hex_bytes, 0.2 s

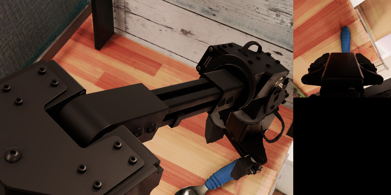R 104 536 275, -8 100 -2, 48 2 -88, 49. Camera 603, 0 83 55, 100 0 0

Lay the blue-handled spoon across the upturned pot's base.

81D8378227C38907C4026
